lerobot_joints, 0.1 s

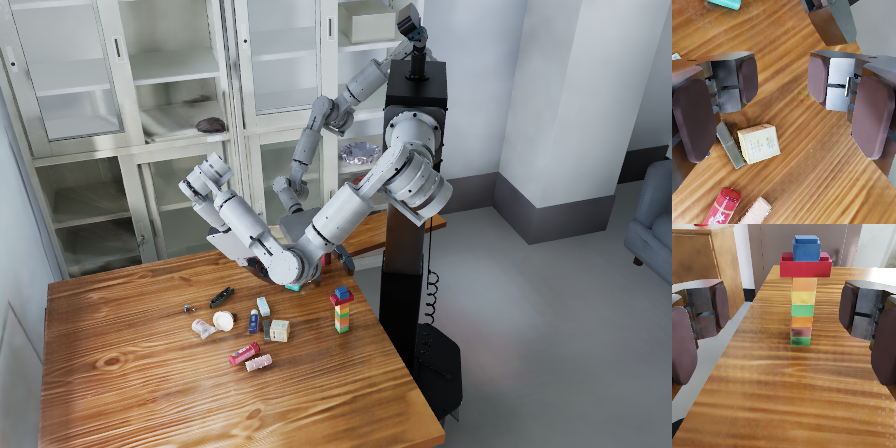R joints -45 92 147 41 -1 60 -140, 211 211 127, -54 81 -23, 84 54 -5, 101. L joints -131 -73 123 -91 -74 122 41, 361 282 162, -44 -31 -84, -90 19 40, 53. Torso joints 362. Base. Camera 14 1723 1367, 10 -82 -56, -99 -13 0
{"right_j1.pos": -44.7, "right_j2.pos": 92.4, "right_j3.pos": 147.4, "right_j4.pos": 40.8, "right_j5.pos": -1.4, "right_j6.pos": 60.1, "right_j7.pos": -139.8, "right_grip.pos": 100, "left_j1.pos": -131.0, "left_j2.pos": -73.2, "left_j3.pos": 123.5, "left_j4.pos": -90.6, "left_j5.pos": -74.0, "left_j6.pos": 122.0, "left_j7.pos": 41.1, "left_grip.pos": 52, "t1.pos": 361.8, "forward.pos": 0.0, "left.pos": 0.0, "turn_left.pos": 0.0}

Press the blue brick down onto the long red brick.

{"right_j1.pos": -44.3, "right_j2.pos": 90.2, "right_j3.pos": 147.0, "right_j4.pos": 43.4, "right_j5.pos": -0.5, "right_j6.pos": 60.5, "right_j7.pos": -141.1, "right_grip.pos": 100, "left_j1.pos": -131.2, "left_j2.pos": -74.9, "left_j3.pos": 127.6, "left_j4.pos": -95.1, "left_j5.pos": -67.4, "left_j6.pos": 120.0, "left_j7.pos": 29.6, "left_grip.pos": 51, "t1.pos": 361.9, "forward.pos": 0.0, "left.pos": 0.0, "turn_left.pos": -0.1}
